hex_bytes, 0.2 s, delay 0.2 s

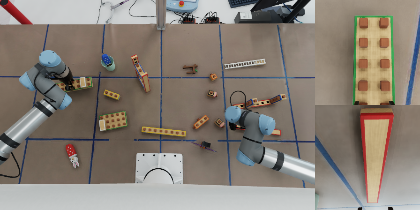R 556 1026 119, 75 65 -11, 15 0 99, 41. L -534 1030 385, -13 99 -3, -19 0 98, 46. Camera 1103, -2 97 24, 100 2 0

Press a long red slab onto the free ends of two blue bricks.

8548008E48107E57F387F800800800800800800EFA
